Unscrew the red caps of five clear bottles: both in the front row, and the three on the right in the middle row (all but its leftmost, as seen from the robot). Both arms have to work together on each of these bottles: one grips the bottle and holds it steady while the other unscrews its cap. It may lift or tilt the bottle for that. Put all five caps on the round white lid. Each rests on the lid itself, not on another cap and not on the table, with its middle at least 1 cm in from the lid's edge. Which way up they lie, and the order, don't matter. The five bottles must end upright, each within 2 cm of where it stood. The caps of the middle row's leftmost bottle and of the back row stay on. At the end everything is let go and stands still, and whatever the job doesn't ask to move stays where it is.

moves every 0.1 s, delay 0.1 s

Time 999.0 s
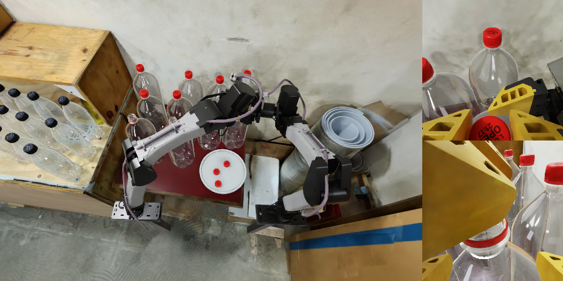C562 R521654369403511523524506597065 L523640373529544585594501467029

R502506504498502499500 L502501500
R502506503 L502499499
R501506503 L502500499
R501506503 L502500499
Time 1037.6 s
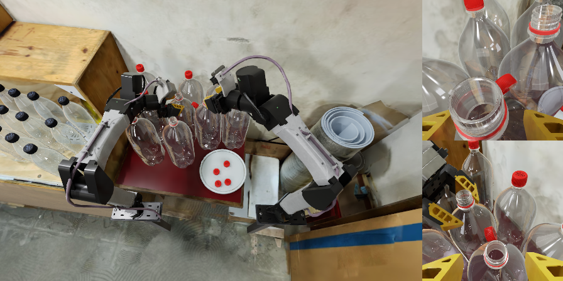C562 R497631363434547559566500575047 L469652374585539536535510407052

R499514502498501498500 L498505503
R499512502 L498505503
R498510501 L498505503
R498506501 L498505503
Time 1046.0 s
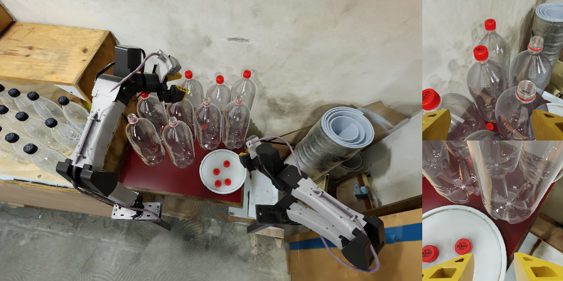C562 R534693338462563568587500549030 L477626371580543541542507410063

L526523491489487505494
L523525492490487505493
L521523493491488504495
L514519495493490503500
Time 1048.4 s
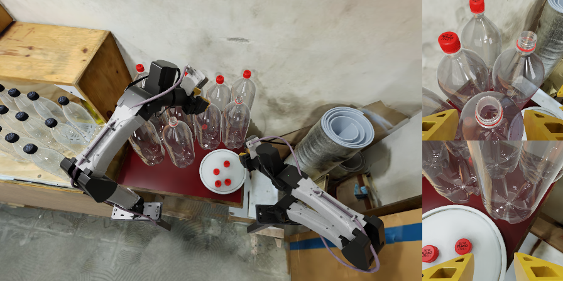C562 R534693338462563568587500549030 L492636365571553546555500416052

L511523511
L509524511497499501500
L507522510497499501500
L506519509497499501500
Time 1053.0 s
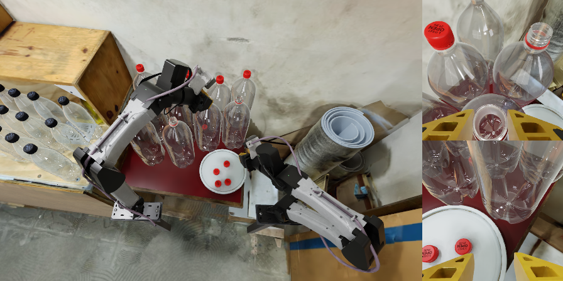C562 R534693338462563568587500549030 L496642369567560543556497417025

L499464494507500494500
L498464494507500493500
L498465493507500493500
L498464493507500493500
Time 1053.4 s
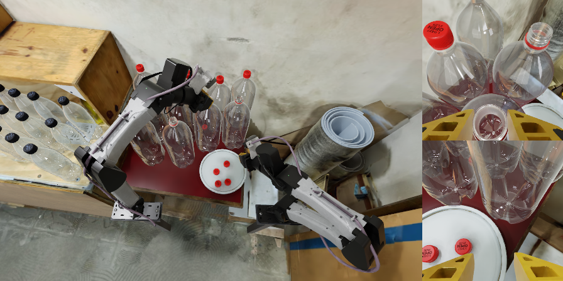C562 R534693338462563568587500549030 L497642369567561543556497417025

L498465493507500493500
L498468493506500494500
L497476493505500495500
L497480494504500496500
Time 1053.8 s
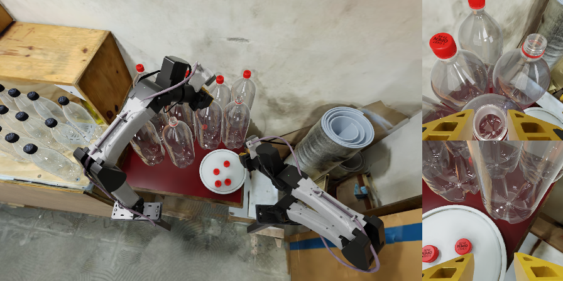C562 R534693338462563568587500549030 L497638369568558544556498417025

L497485495503501497500
L499492498
hold
L501502501
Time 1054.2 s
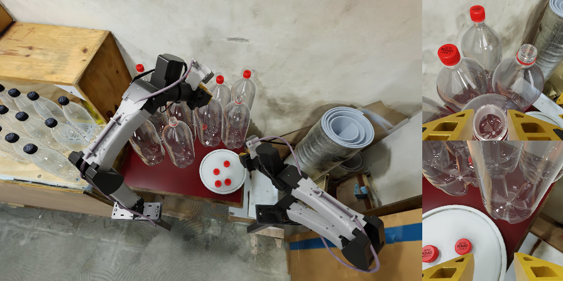C562 R534693338462563568587500549030 L496633367570555546556499417025

L501502501
L501502501
L501502501
L501502501
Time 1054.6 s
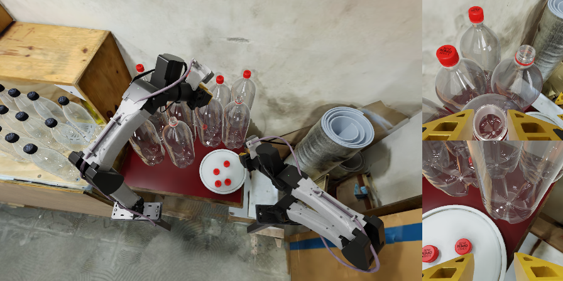C562 R534693338462563568587500549030 L496633367570554546555499417025

L501502501
L501502501
L501502501
L501502501
L501502500
L501502499
L500502497
L500502496
L499502492
L499502488
L499502484
L498502481500498501500
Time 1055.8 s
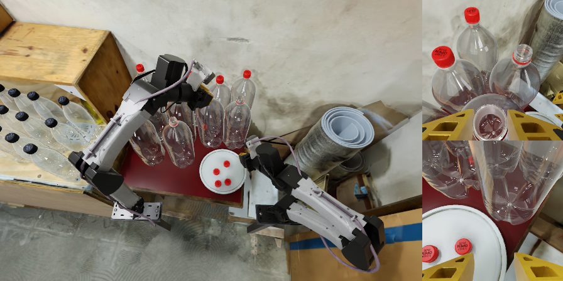C562 R534693338462563568587500549030 L497632365571554545554499416025

L497503480500497501500
L497505480499496501500
L497506480498495501500
L498507479498495501500
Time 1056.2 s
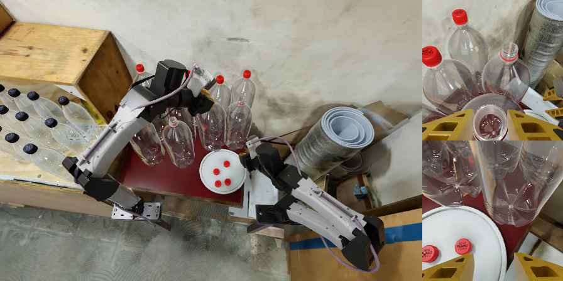C562 R534693338462563568587500549030 L498631359572553544552500415025

L498507478498495501500
L496507478498495501500
L495507477498495501500
L494508476499494501500
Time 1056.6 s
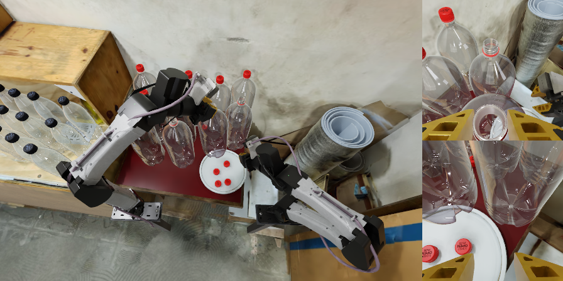C562 R534693338462563568587500549030 L500631350573553544552499414025

L493508475499494501500
L491508476499494502500
L488508478498494502500
L486510478498494502500
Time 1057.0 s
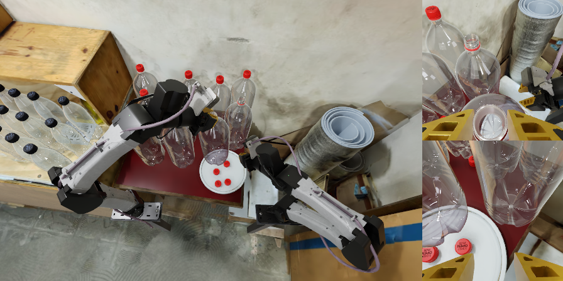C562 R534693338462563568587500549030 L500630341574552543551499414025

L483513478498494503500
L482514477498494503500
L480514479498494503500
L479514480498494503500
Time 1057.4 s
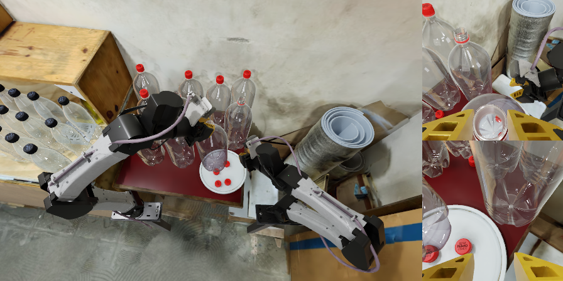C562 R534693338462563568587500549030 L497629332574551544551499414025

L478514482498494503500
L478515484498494503500
L477515486498494504500
L476516487498494504500
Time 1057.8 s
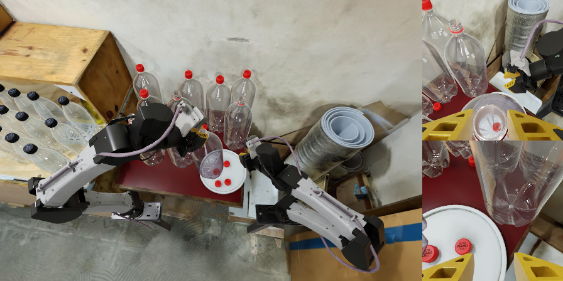C562 R534693338462563568587500549030 L492629324574551544551499414025

L476516489498494504500
L476517490498495503500
L476518492498495503500
L477520493498495504500
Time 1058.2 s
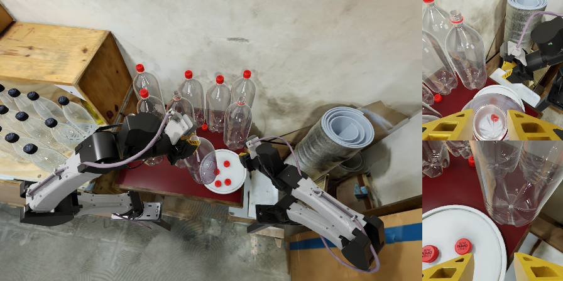C562 R534693338462563568587500549030 L486630319574551544552499414025

L477521496498495504500
L478523499498495504500
L478523500498495504500
L479523500498496505500
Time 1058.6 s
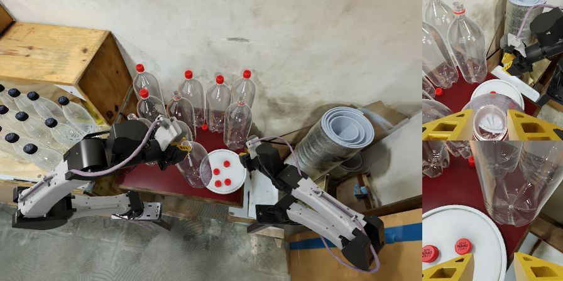C562 R534693338462563568587500549030 L480632315574550544552498414025

L482522501498496505500
L485522502498496505500
L488521502499497505500
L490520503499497505500
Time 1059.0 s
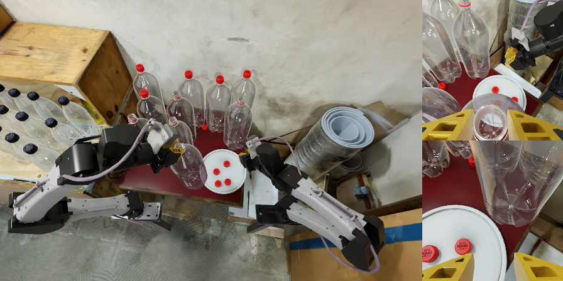C562 R534693338462563568587500549030 L475633315574550546553498415025

L493518503498497505500
L496517503498497505500
L496517503498498505500
L496516504498498505500
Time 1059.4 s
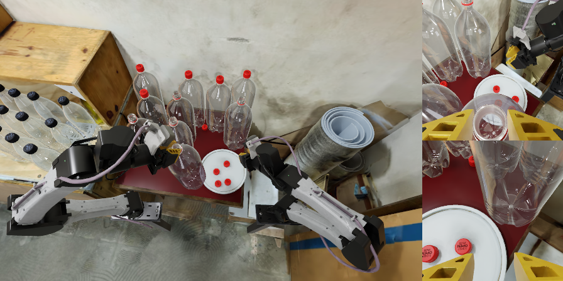C562 R534693338462563568587500549030 L473634314574549546554498416025

L496516503498498505500
L498513502499498504500
L499508502
L499504501
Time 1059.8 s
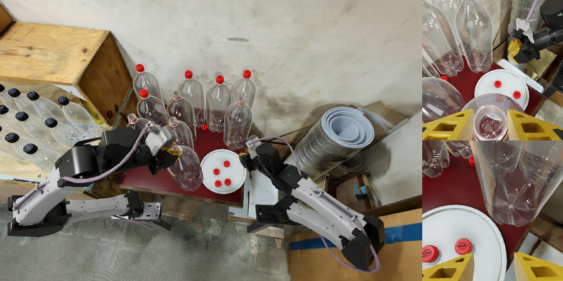C562 R534693338462563568587500549030 L472637315571553546555499416025

hold
hold
hold
hold
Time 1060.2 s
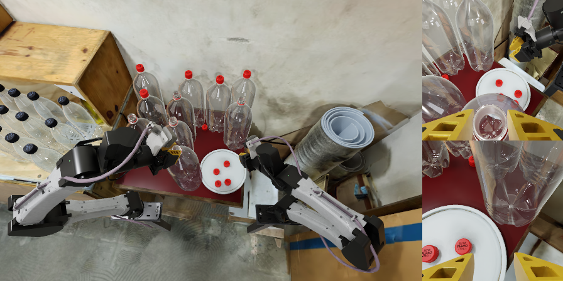C562 R534693338462563568587500549030 L472638315571553547555499417025

hold
hold
hold
hold
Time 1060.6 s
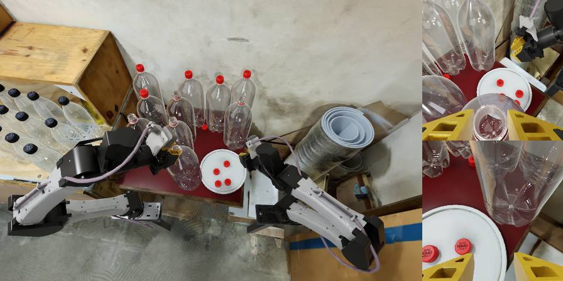C562 R534693338462563568587500549030 L472638315570553547556500417025

R496502501
R492503502500501500500 L500501499
R485508506501503500494 L499503498
R480511509502505500494 L498504497500501499500
R479516511502507500488 L497505497
R480520511501509499490 L497504497
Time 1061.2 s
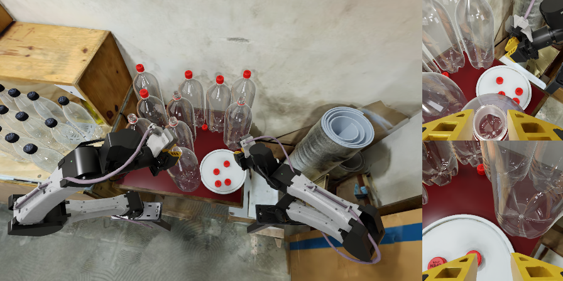C562 R526694340460560569587501550022 L472640315570555546555500417025

R482518511502509499489 L499502497
R483517511502509499494 L500502498
R486514512502509500495 L502503500
R487512511502509500500 L502503501
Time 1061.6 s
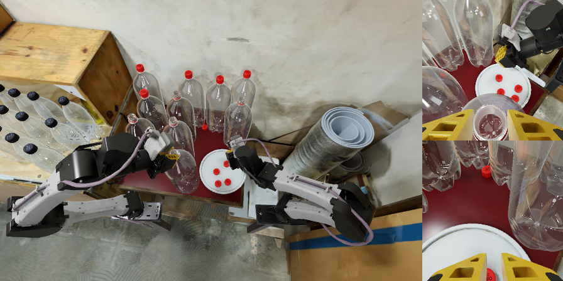C562 R518699343462559572589501546009 L470642313570554546555500416025

R486508512503508500500 L502501501
R485505513503508500500 L502502501
R484502516504508501500 L502503501
R482497518505507503500 L503503501
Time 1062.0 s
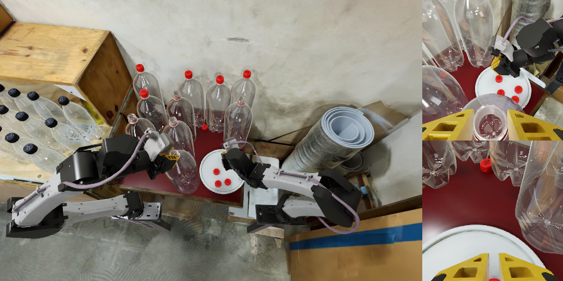C562 R513706345467559573591499542006 L470642313571553546555500416025

R482497519505507503500 L503503501
R483498518504507502500 L503503501
R483499517504507502500 L503503501
R482498518505507502500 L503503501
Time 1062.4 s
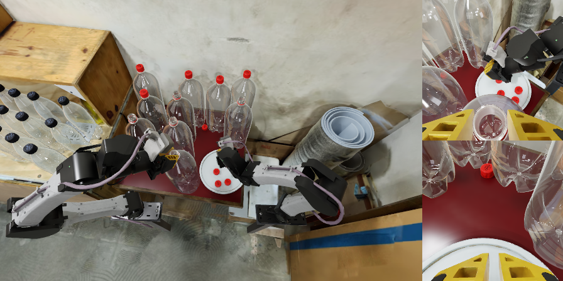C562 R509708349470557576593499538006 L470642313571552547555500416025

R483499518505506502500 L502503501
R484499518504506502500 L502503500
R486500518504506502500 L501503500
R486499519504506502500 L501502500
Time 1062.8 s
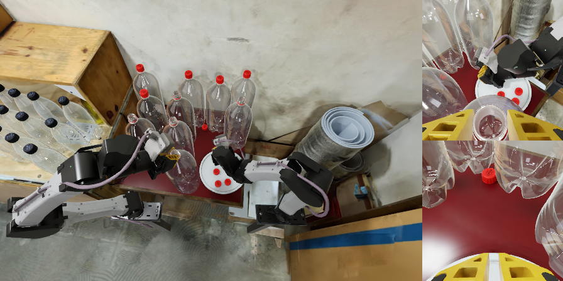C562 R504711353472556578594499534006 L470642314571552547555500416025

R488499520504506502500 L501502500
R490499520504507501500 L501502500
R490499521504506501500 L501502500
R489499521504506502500 L501502500
